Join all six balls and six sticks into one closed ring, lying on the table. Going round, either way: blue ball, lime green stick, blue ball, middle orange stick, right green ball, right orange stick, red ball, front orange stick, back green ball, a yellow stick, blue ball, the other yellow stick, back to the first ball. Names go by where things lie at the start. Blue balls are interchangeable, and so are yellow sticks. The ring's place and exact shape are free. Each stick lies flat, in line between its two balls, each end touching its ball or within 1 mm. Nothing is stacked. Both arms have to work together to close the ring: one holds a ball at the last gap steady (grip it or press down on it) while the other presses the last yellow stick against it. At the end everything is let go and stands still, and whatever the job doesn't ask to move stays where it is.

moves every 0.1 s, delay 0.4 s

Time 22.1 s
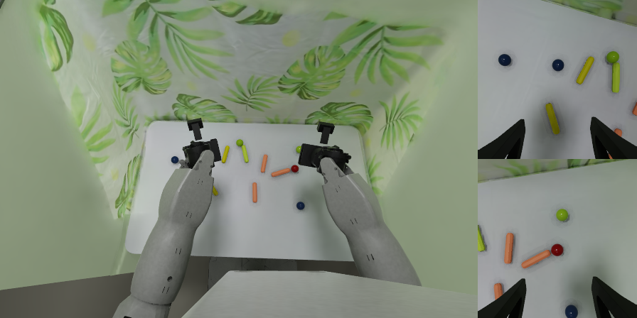C568 R562686327506586550599503483058e590647197 L470682331489587548597499524058e450649201 E500566

R508530473501491498500e545480490
R510530475501491498500
R508527478502491498500
R506528477502491498500
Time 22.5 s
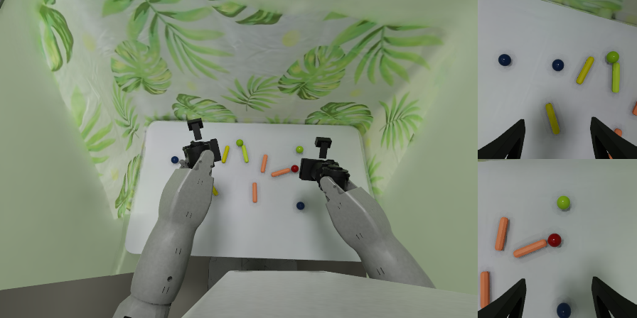C568 R561696319500585553600504494058e604643191 L470682331489587548597499524058e450649201 E500566

R503530475501490499500
R504529476501491499500e524485498
R506528477502491499500
R506528478502490499500
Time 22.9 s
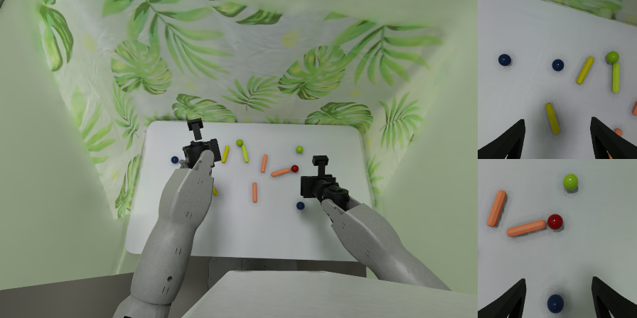C568 R562708310494583556600502507058e617637188 L470682331489587548597499524058e450649201 E500566

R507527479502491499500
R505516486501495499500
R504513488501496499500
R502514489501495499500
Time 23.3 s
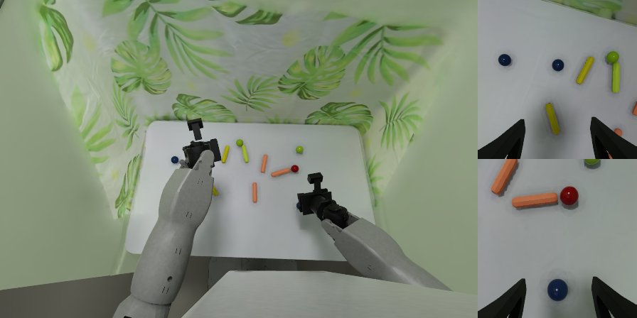C568 R562720301486581557598502521058e624633187 L470682331489587548597499524058e450649201 E500566

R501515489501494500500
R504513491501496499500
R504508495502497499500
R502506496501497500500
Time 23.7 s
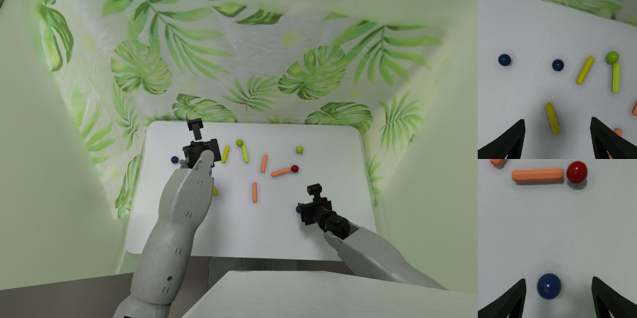C568 R562726295482580557596501528058e627631186 L470682331489587548597499524058e450649201 E500566

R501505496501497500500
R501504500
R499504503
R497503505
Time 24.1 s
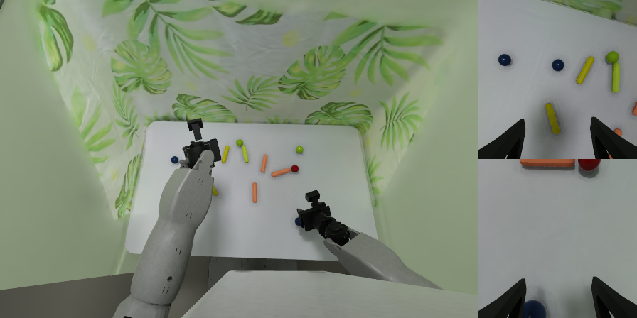C568 R562731292479580557594501533058e628631186 L470682331489587548597499524058e450649201 E500566

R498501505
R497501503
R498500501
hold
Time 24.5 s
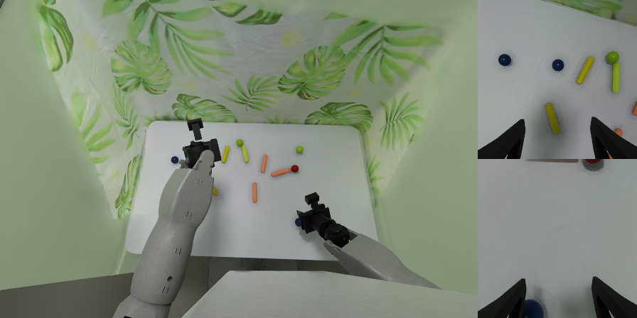C568 R563734292480580557594500534058e627631187 L470682331489587548597499524058e450649201 E500566

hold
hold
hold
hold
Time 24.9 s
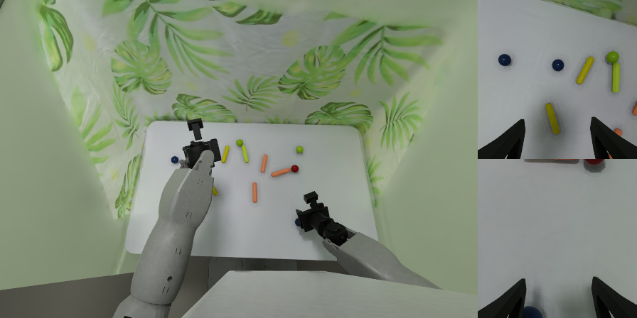C568 R562735292479580557594500534058e627632187 L470682331489587548597499524058e450649201 E500566

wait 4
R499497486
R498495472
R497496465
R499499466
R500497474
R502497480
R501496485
